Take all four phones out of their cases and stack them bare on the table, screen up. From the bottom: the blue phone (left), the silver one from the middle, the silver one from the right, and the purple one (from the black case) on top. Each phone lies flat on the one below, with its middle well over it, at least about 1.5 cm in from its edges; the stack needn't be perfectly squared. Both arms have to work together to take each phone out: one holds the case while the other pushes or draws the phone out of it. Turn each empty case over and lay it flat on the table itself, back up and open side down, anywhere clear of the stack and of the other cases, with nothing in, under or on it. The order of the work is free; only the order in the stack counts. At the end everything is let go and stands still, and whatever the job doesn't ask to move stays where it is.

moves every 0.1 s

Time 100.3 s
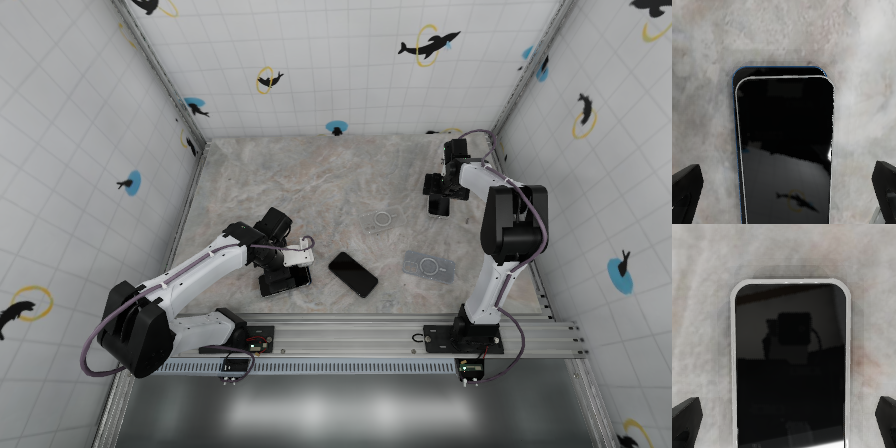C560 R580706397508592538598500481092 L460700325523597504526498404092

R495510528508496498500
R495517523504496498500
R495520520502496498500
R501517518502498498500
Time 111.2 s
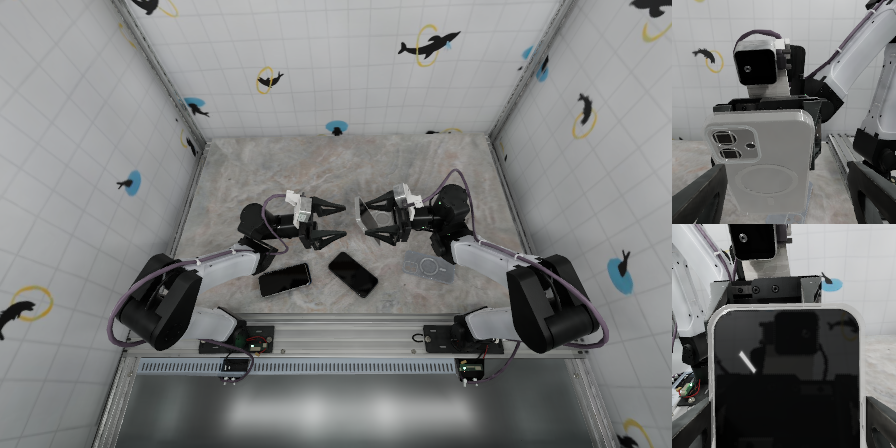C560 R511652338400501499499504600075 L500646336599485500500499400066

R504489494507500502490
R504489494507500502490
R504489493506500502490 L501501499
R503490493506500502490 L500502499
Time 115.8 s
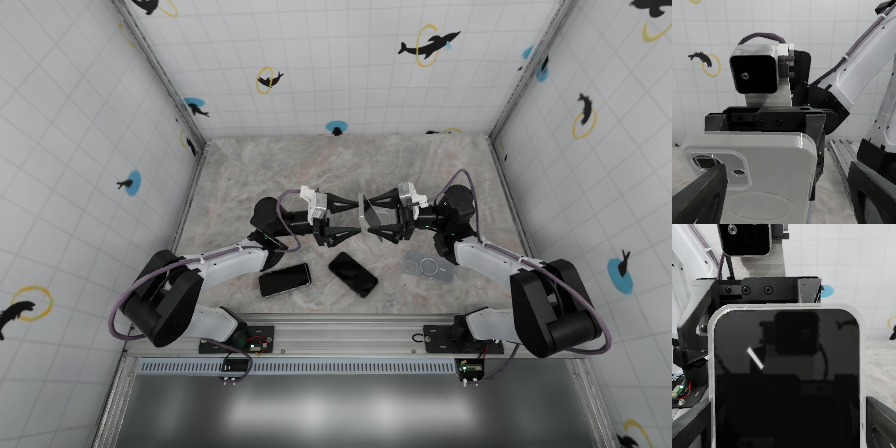C560 R513650339400499503503500600075 L509643336599485500500498400066

R498498492502497500490 L502503498
R498498492502497500490 L501505498499500501500
R498498492502497500490 L501505498
R498498492502497500490 L501505498
R498498492502497500490 L501505498
R498498492502497500490 L501505498
R498498492502497500490 L501505498
R498498492501497500490 L501504498
R498498493501497500490 L501504498
R498499494 L500504498
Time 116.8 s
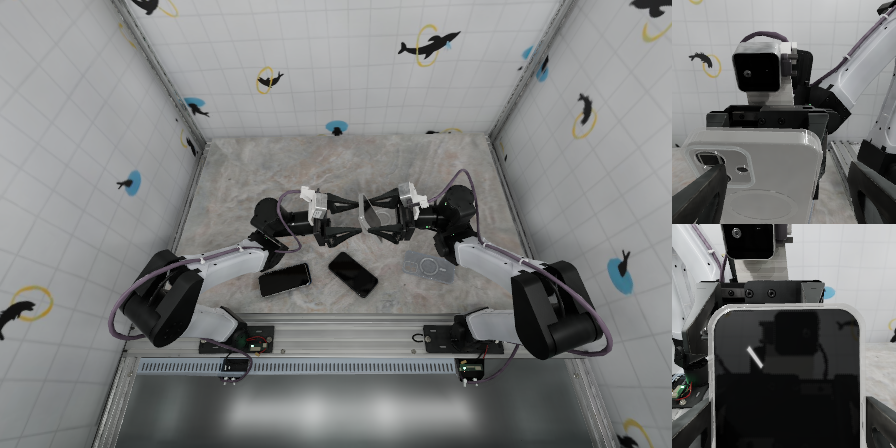C560 R513650339400499502502499600075 L509643336599485501500498400066

R499501495 L500504498
R498501495 L500504498
R499501496 L500504498
R499501496 L500504498
R499501496 L500504498
R499501497 L500504499
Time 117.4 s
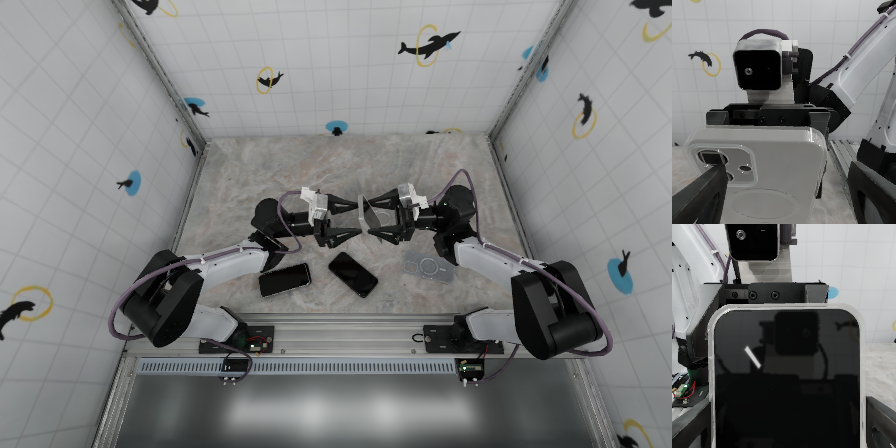C560 R512650338400499500500499600075 L509644336599485501500498400066

R499501498 L499502499
L500502499
L500502500
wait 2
L505502502
R500500500 L511502505499499501500
L515502505
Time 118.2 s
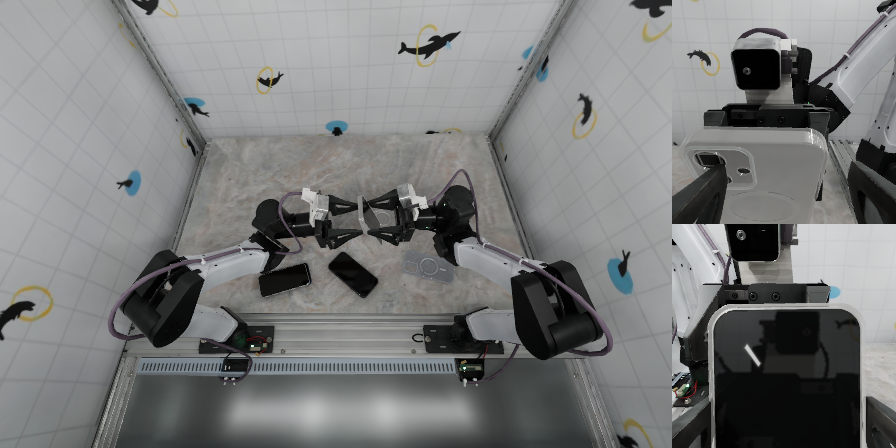C560 R512650337400499500500500600075 L510644336599486501501497400066

L517501506500499502500
L519499505
L519498505
L519498505501500502500
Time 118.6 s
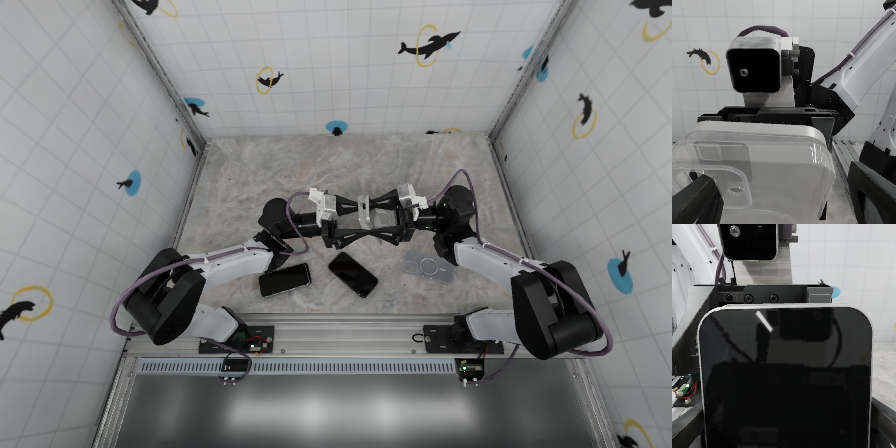C560 R512650337400499500500500600075 L514644335599487502501498400066

L519498504
L515499504
L513497503502501500500
L515497502502502500500
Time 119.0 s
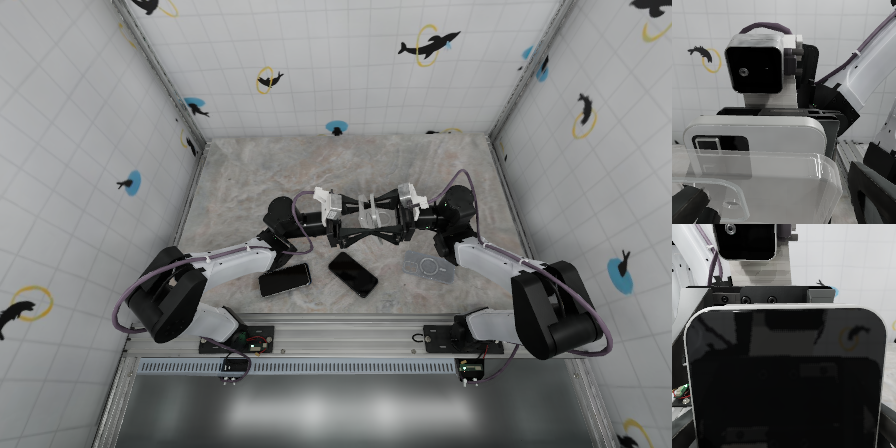C560 R513650338400499501501499600075 L516644336599488503502497400066

L514496501502503500500
R498500498 L513496499502503500500
R497500497 L509496497502504500500
R497500497 L506496496502504500500
R497500497 L503495495502503499500
R497500497 L502495495502503499500
R497500497 L502495495502504499500
R497500497 L502496495502503499500
R497500497 L502496495502503499500
R497500497 L502496495502503500500
R498500497 L502495495502503499500
R498500497 L502496495502504499500
R498500497 L502496495502504499500
R498500497 L502495495502503499500
R498500497 L502495495502503499500
R498500497 L502496495502503499500
R498500497 L502496495502503499500
R498500497 L502496495502503499500
R498500497 L502496495502503500500
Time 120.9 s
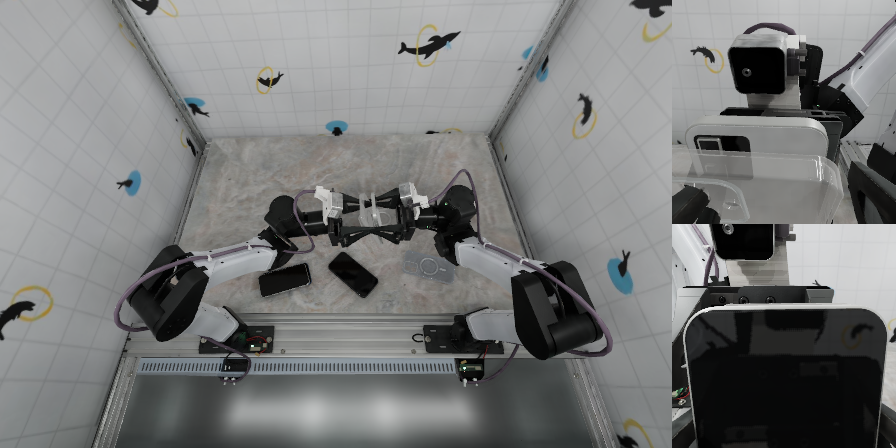C560 R513650339400499502502499600075 L516644337599488503503498400066

R498500497 L501498497501502500460
R498500497 L501500499500501500460
L501501498500501500460
L501501497500501500460
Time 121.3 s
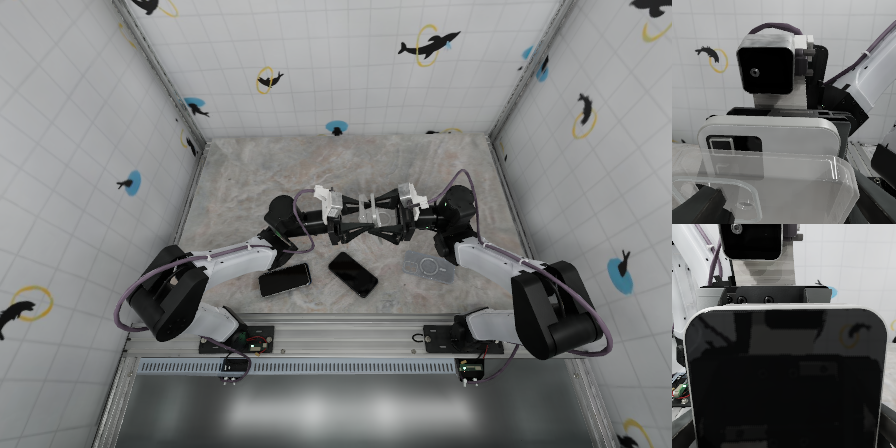C560 R513650338400499501501499600075 L516644338599488505505497400052

L501501497500502500460
L502501498
L502500498
L502501498
L502501498
L502500498
L502501498
L502501498
L502500498
L502501498
L502501498
L502501498
R498506501497499499514 L502501498
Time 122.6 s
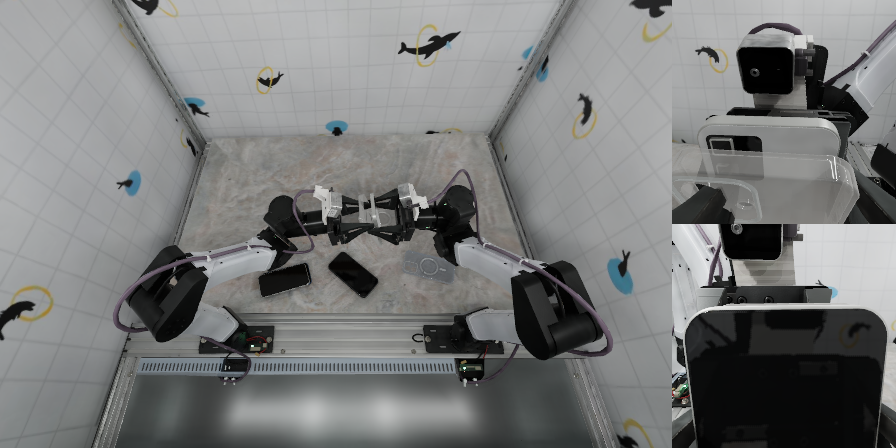C560 R512650338400499501501499600075 L516644338599488505505497400052

R497512501494499498514 L502501498
R499511501494498498512 L502500498
R506511506494501498500 L501498499
R511509505494501498500 L501497500
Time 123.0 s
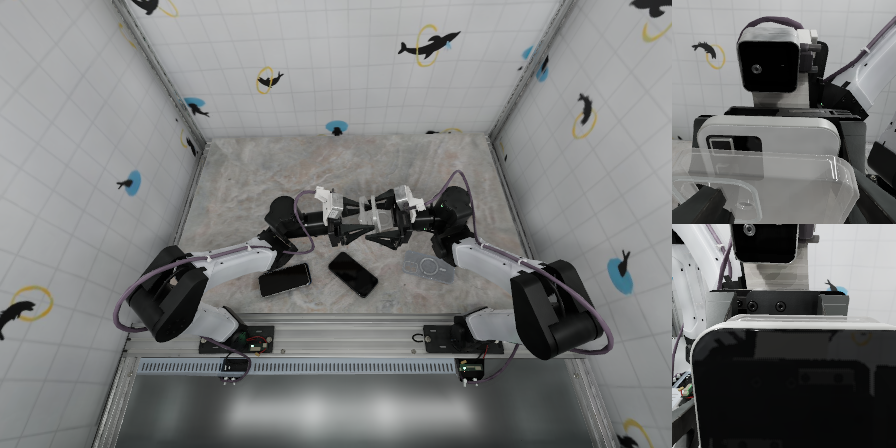C560 R511650336400499497497499600087 L516645337599489504504496400052

R515506503495500499500 L501497500
R520506502495500499500 L501497500
R522505502495500499500 L500496501
R520505504496502499500 L499496503
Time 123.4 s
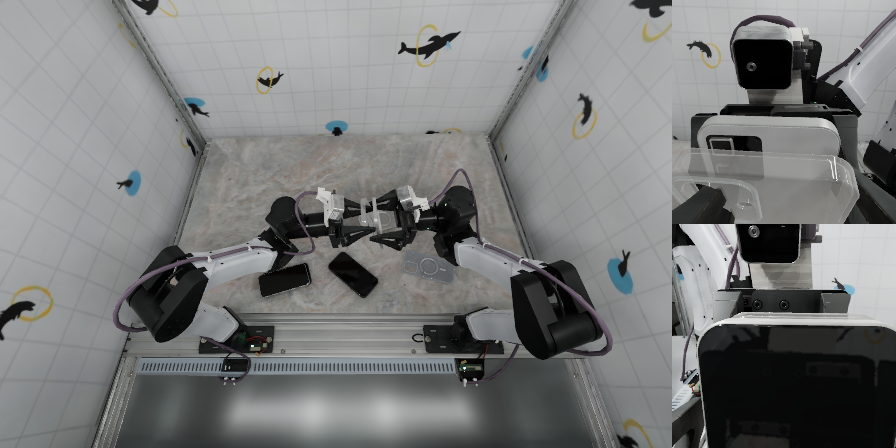C560 R513650335400500494494501600087 L517645336599489503503496400052

R519504506496503499500 L499496503
R518504507497504500500 L499496503
R516504507497505500500 L499496503
R514504507497505500500 L499495503
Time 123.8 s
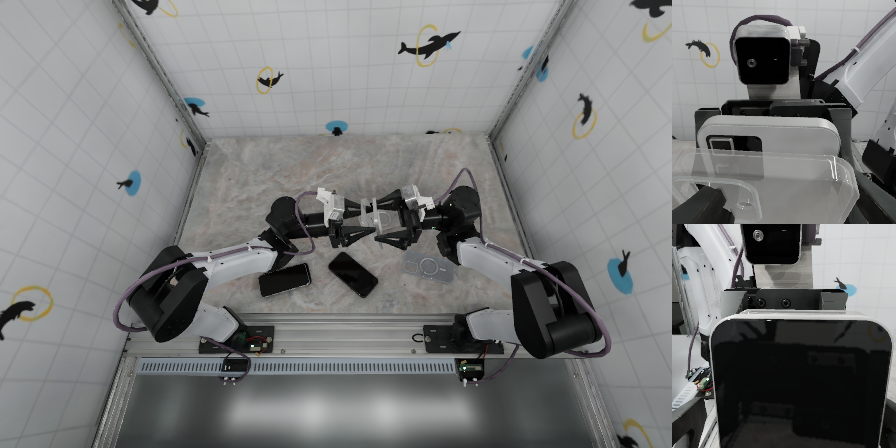C560 R515650335400500493493502600087 L517645336599489503502496400052

R511505508497506500500 L499495503
R511501510499506500500 L499495504
R510498511502507501500 L499496504
R510498511502507501500 L499495504
R510498511501506500500 L499496504
R510498511501506500500 L499495504
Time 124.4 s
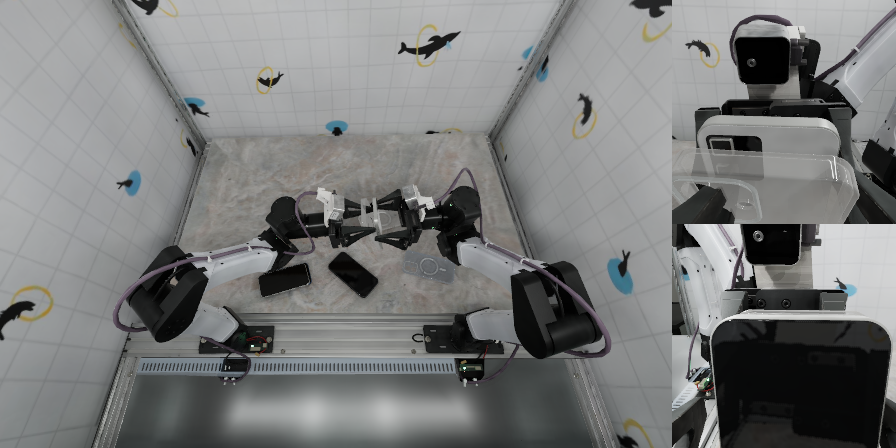C560 R515650335400500493493502600087 L517645336599489502502496400052

R510498511501506500500 L499495504
R510498510501506500500 L499496504
R510498511501506500500 L499495504
R510498511501506500500 L499495504
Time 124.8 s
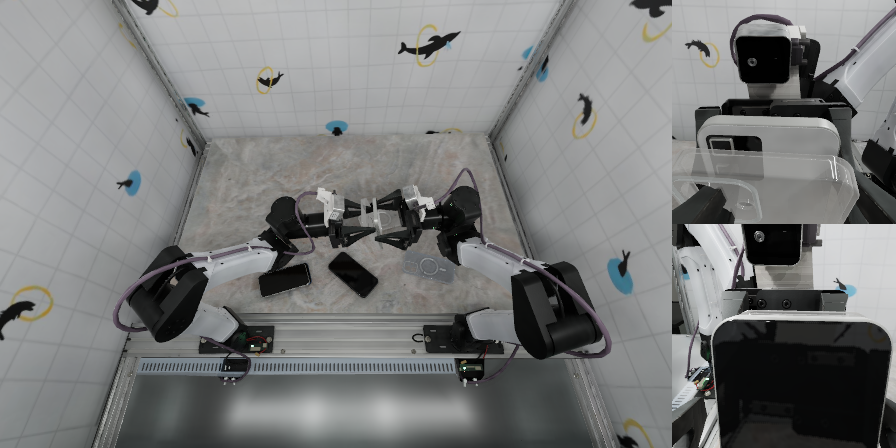C560 R516650334400500493493501600087 L517645336599489502502496400052

R510498511500506500500 L499495504
R510498511500506500500 L499495504
R510498511500506500500 L499495504
R510498511500506500500 L499495504
R509498511500506500500 L499496504
R510498511500506500500 L499496503
R508499510499505500500 L499494502
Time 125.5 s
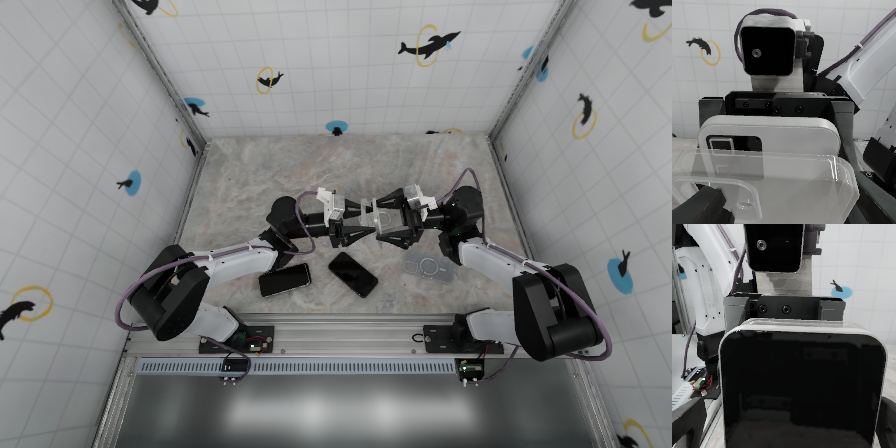C560 R516649335400500494494499600087 L517646336599490503502495400052

R506501509499505500500 L499493501502499498490
R506501509499505500500 L499493501502499498490
R506501509499505500500 L500492501502499498490
R506501509498505500500 L500493501502499498490
R506502509498505500500 L500493501502499498490
R506502509498505500500 L500493501502499498490
R506502510498505500500 L500493501502500498490
R506502510498505500500 L500492501502499498490
R506502510498505500500 L500493501502499498490
R504501507499503500467 L500493501
R503501504499502500467 L500493500502500498490
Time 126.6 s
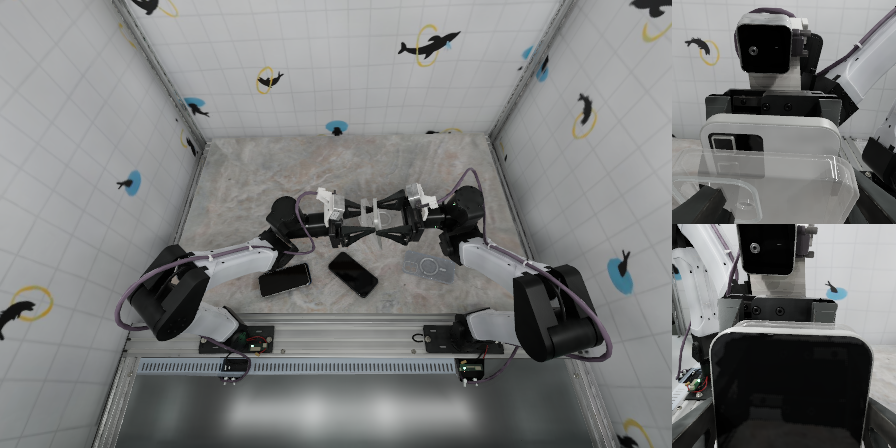C560 R517648336400499496496499600072 L517646336599490502502495400052

R500501499500499500483 L499493502502499498490
R498500496500498500484 L499493502502499498490
R499500498500498500484 L499493502502499498490
R500500498500499500484 L499493502502499498490
R500500498 L499493502502499498490
L499493502502499498490
L499493502
L499493502
L499493502
L499493502
L499494502
L499494502
L499494502
L499494502
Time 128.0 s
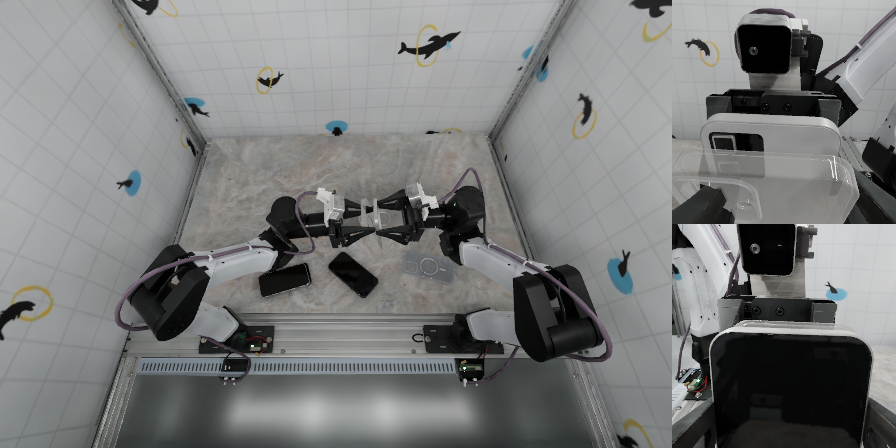C560 R517648336400499496496498600071 L517646336599489502502496400052

L499494502
L500494502
R500502499 L500494502
R500502499 L500495502
R499502499 L500495502
R500502499 L500495502
R500502499 L500495502
R500502499 L500495502
R500502499 L500495502
R500502499 L500495502
R499502499 L500495502
R500502499 L500495502
R503498501501500500490 L495507503497499501490
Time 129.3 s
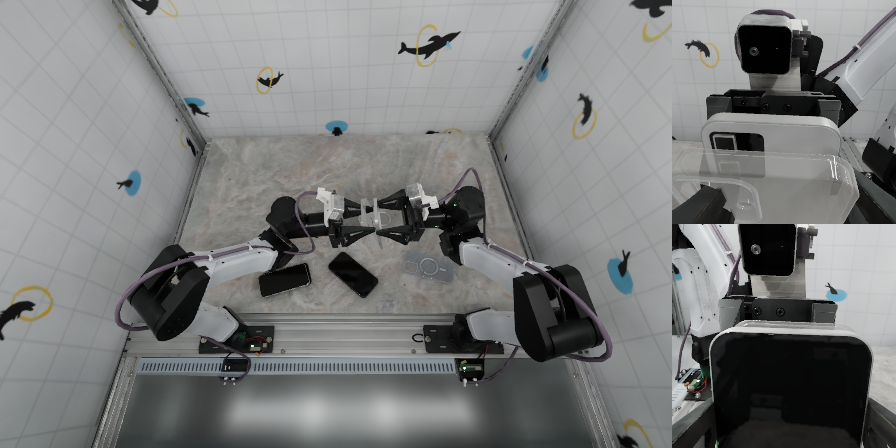C560 R517648336400499496496498600071 L517646336599489502502496400052

R507493504502501501490 L491520504494499504490
R509492503 L482521503495499503490
R510491502 L475523502495499503490
R509495502 L467533501495497506490
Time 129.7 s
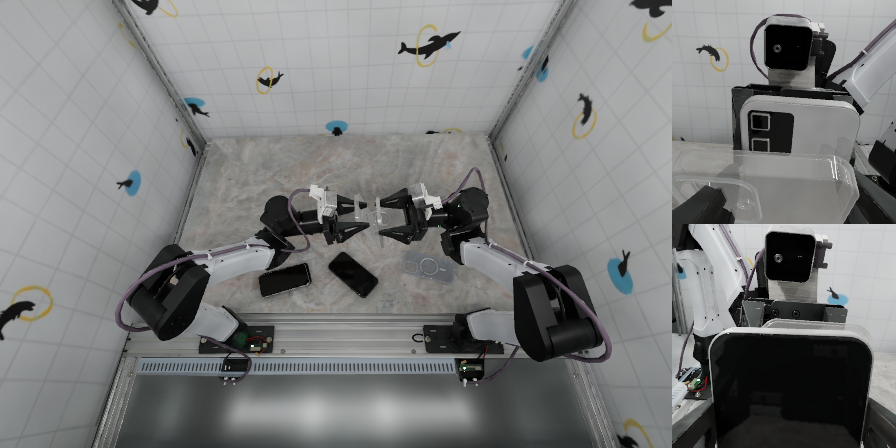C560 R518647334400499494494495600071 L511645340599487507506496400052

R507496503 L463539496494497508490
R505494508500504500490 L467542491492494512490
R504494511501506501490 L469541493492490514490
R504493512501507501490 L469544496490486517490
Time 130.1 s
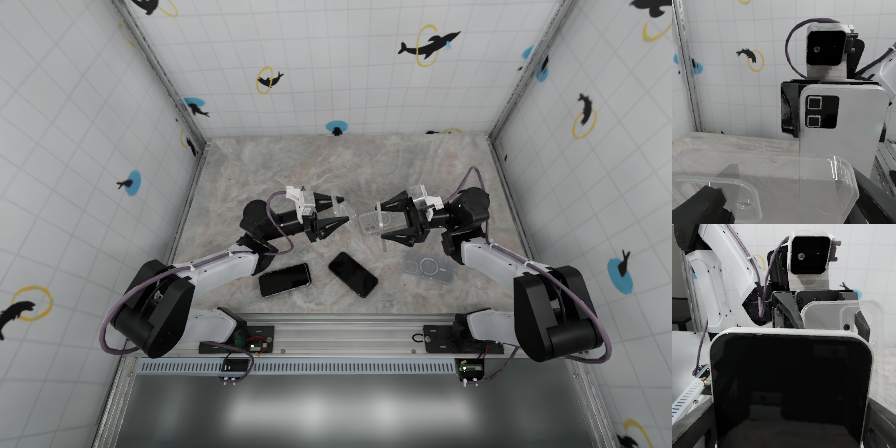C560 R519647333401500490490498599071 L499645344597486521521501402052

R504493513501507502490 L468553500487483520490
R504493513502507502490 L468564503484482523490
R504493513502507502490 L469571504482483525490
R504493513502507502490 L479570499481489522490
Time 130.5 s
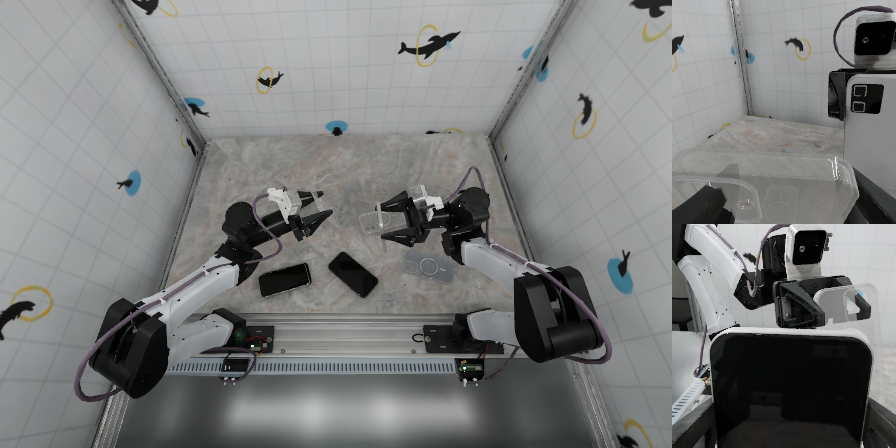C560 R519647333401500489489498599071 L490644348591492540541505409052

R500495512500507501490 L480566499482490522490
R495497511498507501490 L478560500483490522490
R484504508493506499490 L472559500483488524490
R475510507489507497490 L470557499483488525490
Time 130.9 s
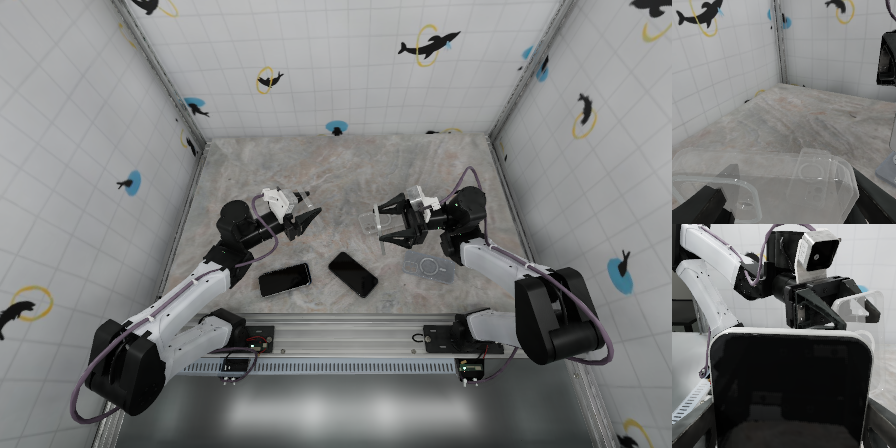C560 R516648331401501487487503599071 L480650353581508558557509418052

R467516509487508493490 L473557496482490525490
R465520513486510490490 L474560494480492525490
R471517517490511490490 L480559490480495522490
R471520517492511486490 L481562489477496522490
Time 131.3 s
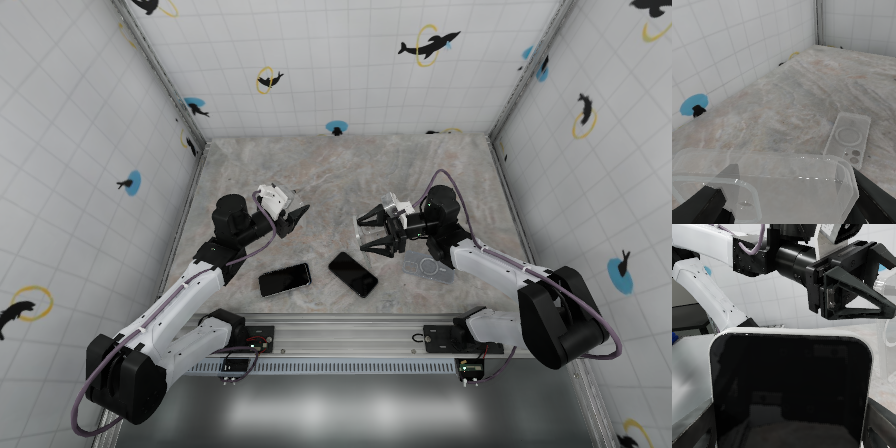C560 R506654328401507484486518597071 L472655357569524568567515427052

R468524517492511483490 L482565488475497522490
R472522516494510484490 L485560487477499519490
R472527514495508481490 L483564486474499521490
R471530514496507479490 L480565484472499523490
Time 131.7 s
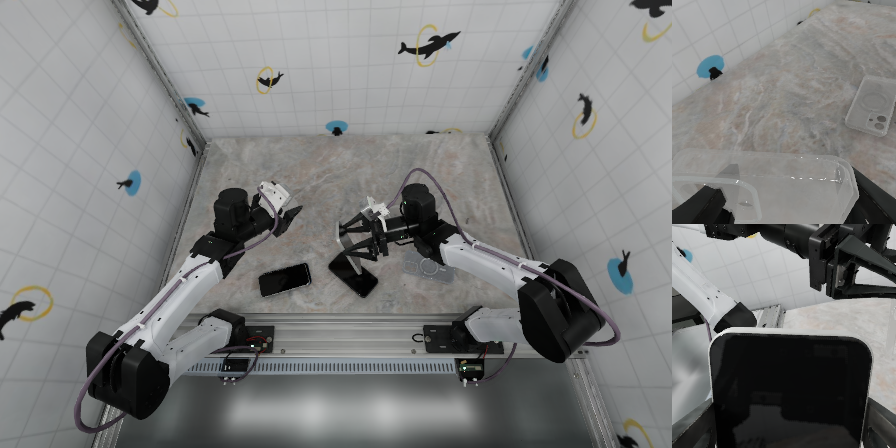C560 R496659327403520485491528596071 L466661361558540571571518432052

R476523513498506482490 L485558481475501519490
R476525511500504480490 L483557479474502520490
R475528509501503478490 L480560476471502521490
R469530507503500475490 L477560478468502523490
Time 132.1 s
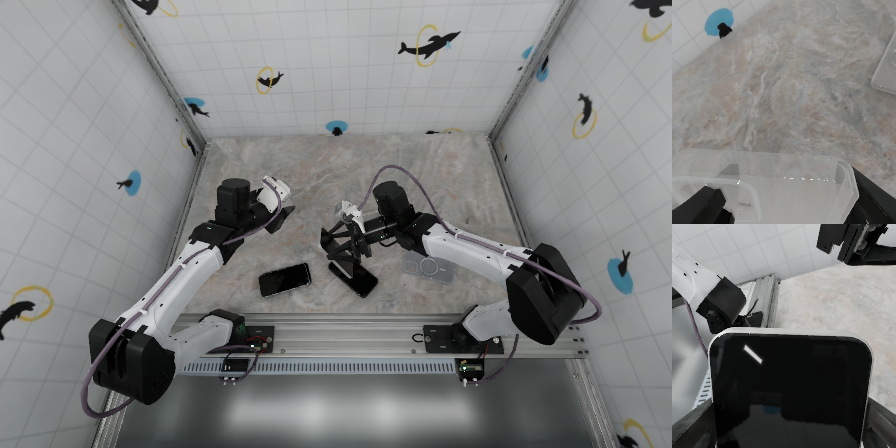C560 R486666326409537482495533594071 L459667364545556569572522434052

R469533504504499473490 L476561475466502524490
R473534504505498472490 L477562471464504523490
R476534504506497472490 L477561467463504523490
R478534504507495472490 L477559464462505522490
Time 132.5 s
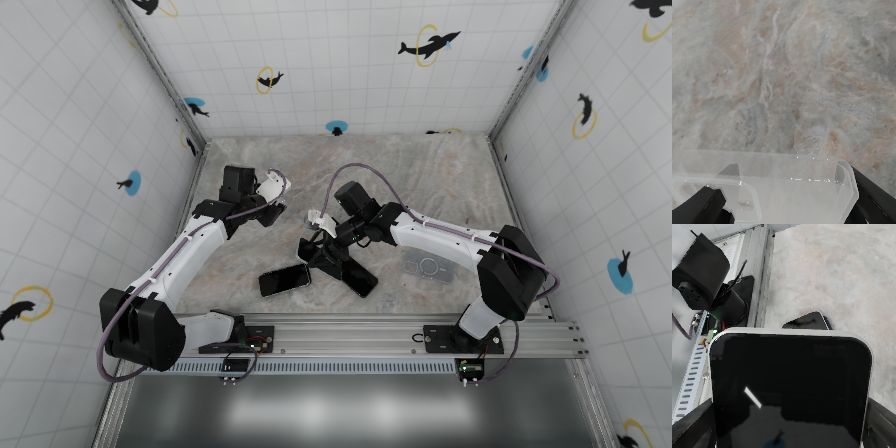C560 R474674324421557477496532595071 L452674369529575559570525433052

R479534503509494472490 L477557461461506521490
R480533502510492473490 L477555459460507520490
R482533501511491473490 L477552457459508520490
R484533501511490474490 L477550454458508519490
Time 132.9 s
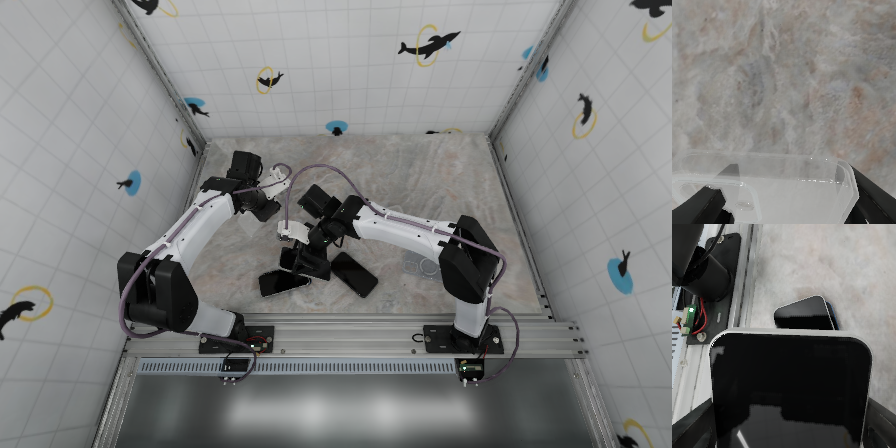C560 R464680322436573475493527596071 L446681371515588545567524430052

R485533501512490474490 L478547452457509518490
R487533500513489475490 L477544450456509517490
R488533500514488476490 L477541448455510516490
R490532500514487477490 L478538446454510515490
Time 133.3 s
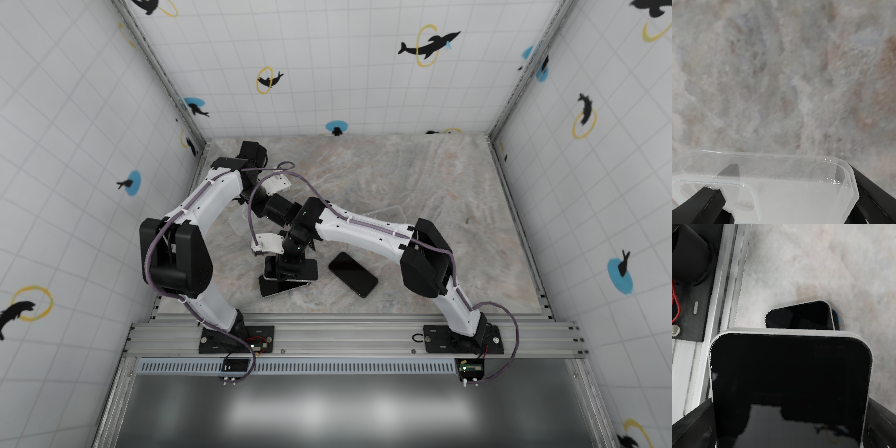C560 R452688320455586477484517597071 L438689375499597523560519423052

R493532502515487478490 L478535445453510514490
R497533503514488480490 L482537442456510512490
R501534503513489482490 L485538440458509510490
R507534505510492484490 L491543437463508506490
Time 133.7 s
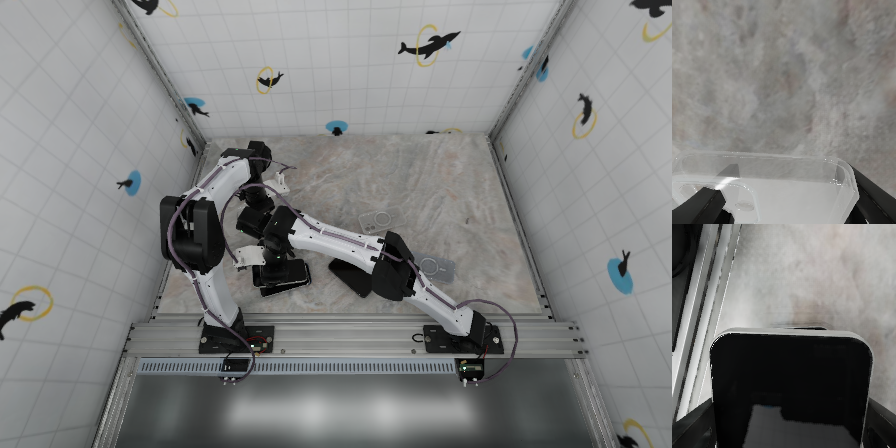C560 R444695318466593483473508596071 L433698375488599505555511417052

R512532507508495485490 L495544440468506503490
R515526508506497487490 L498538442472505501490
R514518509505498490490 L500537443474504501490
R513513509504499492490 L501537446476503500490
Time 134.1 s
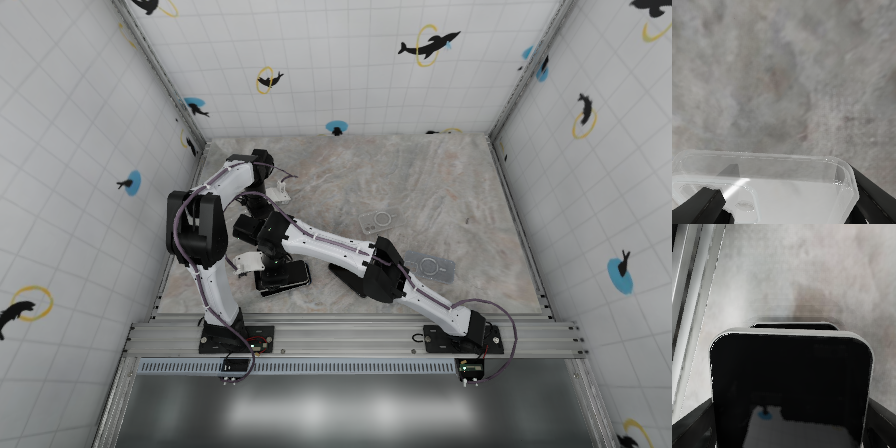C560 R445700318473595485471507595071 L431705373485599500553508416052

R511510508504499493490 L502535447476503500490
R510510508503499494490 L502532447476503500490
R510510508503499494490 L502525447476503500490
R511512507503499493490 L502521446476503499490
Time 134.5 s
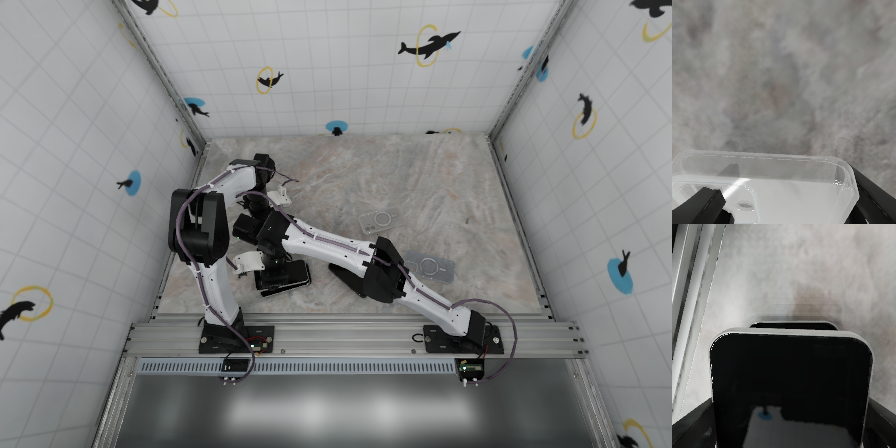C560 R445700318473595485471507595071 L431709374485599500553508416052

R511512507503499493490 L505517448478503499490
R510512508503499493490 L507515450479503498490
R510512508503499494490 L508514451479503498490
R511513507503499493490 L509513452480503497490
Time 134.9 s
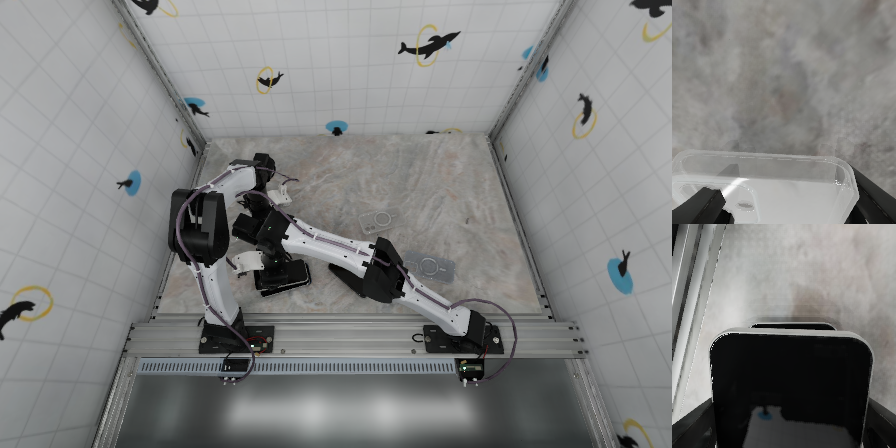C560 R445699318473595485471507595071 L431710375485599503553510416052

R512513507503499493490 L511512453480503497490
R512513507503499493490 L512511454481503497490
R512513507503499493490 L513510454481503496490
R512513507503499493490 L511510453481503496490
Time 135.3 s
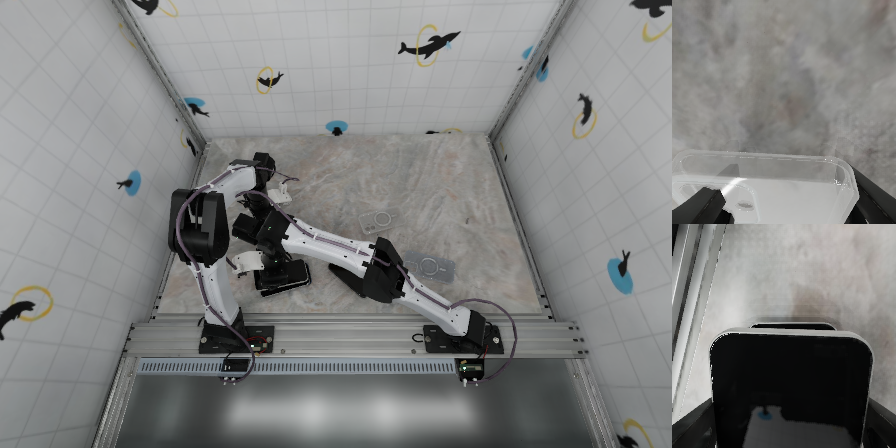C560 R445699318473595485471506595071 L432710376486599504553511416052

R512513507503499493490 L511510452480503497490
R511513506502499494490 L510510451480503497490
R508511505501500495490 L510510450479503497490
R506508503501500496490 L510510450479503497490
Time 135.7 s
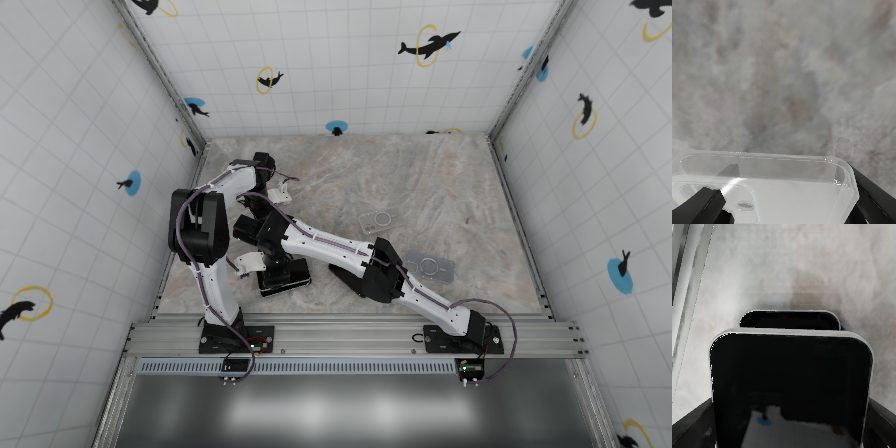C560 R446701319477596487470506595071 L432710377486599505553512416052

R504506502 L510510450479503497490
R503503503 L510510450479503497490
R502500503 L510510450479503497490
R501498503 L509510451480503498490
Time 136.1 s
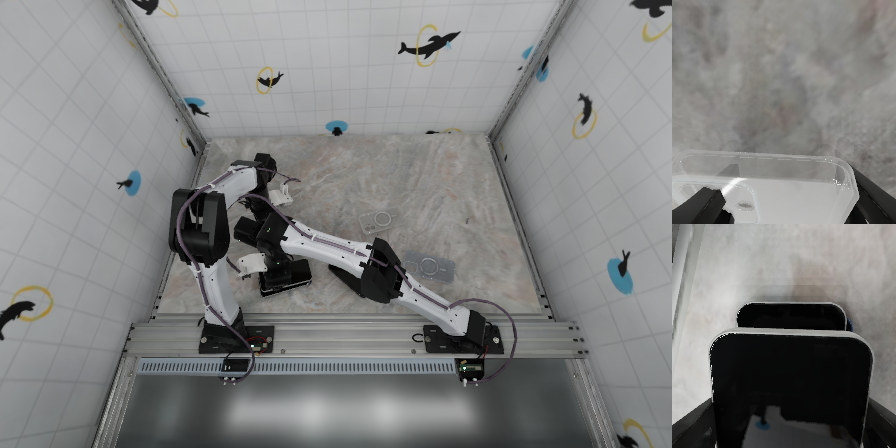C560 R447703319479597487470506595071 L433711375487599503552509415052

R501498503 L505507454481502498490
R501498503 L501503461483501500490
R501498503 L498500467485501500490
R500498502 L497500468486501501490
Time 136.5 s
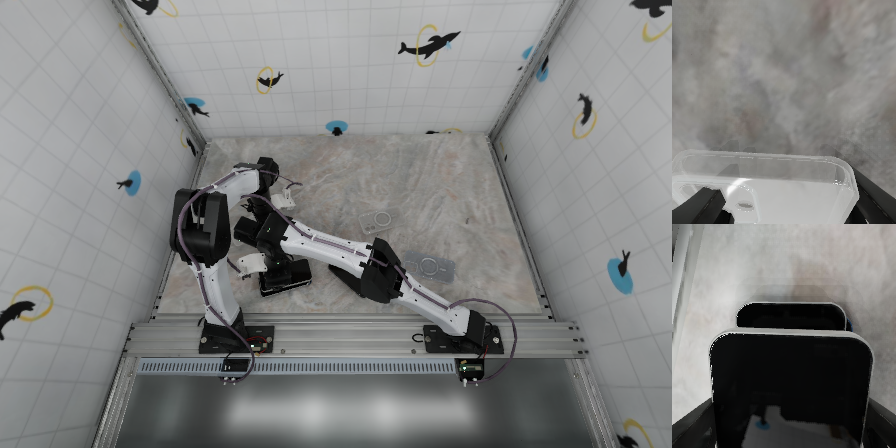C560 R447703319479597487470506595071 L435712372489599500551506414052

R501498502 L497500468486501501490
R501498503 L497500468486501501490
R501498503 L497500469486501501490
R501498503 L497500469486501501490
R501498502 L497500469486501501490
R500498503 L497500469486501501490
R500498502 L497500469486501501490
R500498502 L497500471487500501490
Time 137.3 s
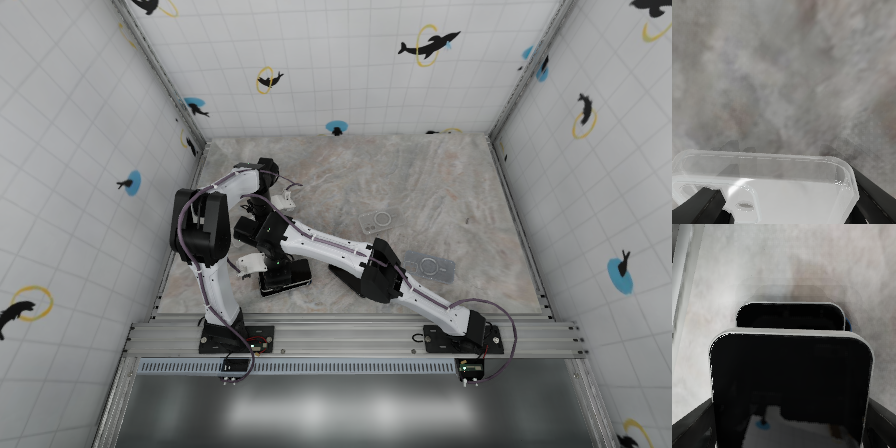C560 R447703319479597487470506595071 L435712371489599497551504414052

R500499502 L497500474489500501490
R501499502 L498500478491500501490
L498500481492500501490
L498499483492500501490
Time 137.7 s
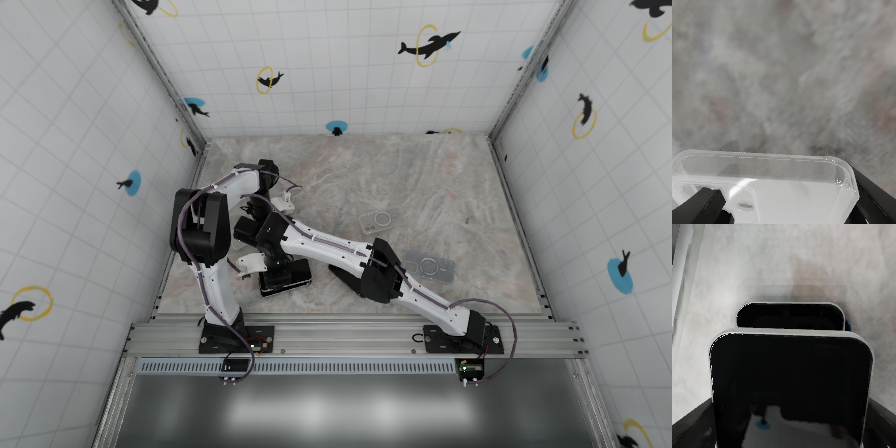C560 R447703319479597487470506595071 L435712368489599494551500414052

L498499484493500501490
L498499484493500501490
L498499485493500501490
L498499485493500501490
L498499485493500501490
L498499485493500501490
L498499485494500501490
